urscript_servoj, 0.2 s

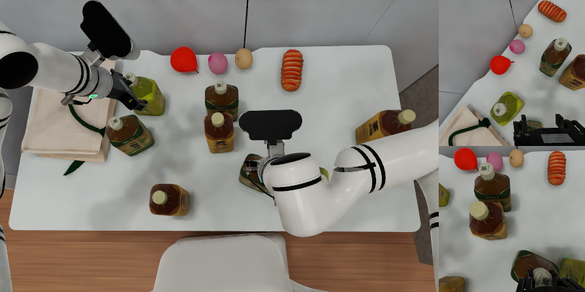R joints 76 88 45 118 66 -98 -76, 278 -82 202, 25 0 -97, -2 -100 0, 30. L joints -54 -80 89 88 -63 -107 11, 427 203 283, 29 -13 -95, -77 -61 -16, 53. Camera 155 -6 848, 25 4 -97, -1 -100 -4
servoj([1.3268, 1.5403, 0.7770, 2.0543, 1.1556, -1.7057, -1.3327]) # right
rq_move(135) # right
servoj([-0.9399, -1.3881, 1.5557, 1.5428, -1.1010, -1.8762, 0.1849]) # left
rq_move(42) # left

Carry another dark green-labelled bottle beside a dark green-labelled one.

servoj([1.3380, 1.5339, 0.7826, 2.0601, 1.1547, -1.7134, -1.3269]) # right
rq_move(255) # right
servoj([-0.9296, -1.3869, 1.5553, 1.5427, -1.0980, -1.8706, 0.1912]) # left
rq_move(37) # left
